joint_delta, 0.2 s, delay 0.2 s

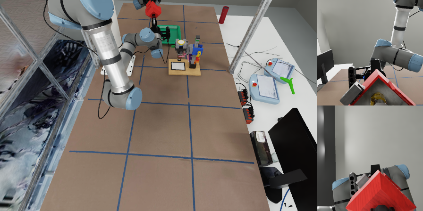R joints 28 -60 118 -173 250 -69, 310 43 419, -14 96 25, 5 26 -97, 23. L joints -30 -95 -125 -173 -106 -10, 296 128 442, 15 -96 -23, -98 -12 -14, 28. Camera 410 -1103 1005, -3 57 -82, 100 6 1

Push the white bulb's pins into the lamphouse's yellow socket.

R499500500500500500477 L506487508508504503472
